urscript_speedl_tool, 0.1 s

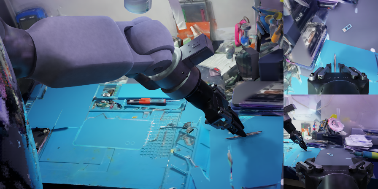R 153 738 516, 8 27 96, 100 -1 -8, 102. L 13 832 768, 49 87 3, 6 0 -100, 20. Camera 852, -16 66 73, 97 23 0

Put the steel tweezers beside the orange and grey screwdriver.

speedl(in_tool([0.000, 0.000, 0.000, 0.00, 0.00, 0.00]), a=5) # right
rq_move(0) # right
speedl(in_tool([-0.001, 0.006, 0.020, 0.00, 0.00, 0.00]), a=5) # left
rq_move(205) # left
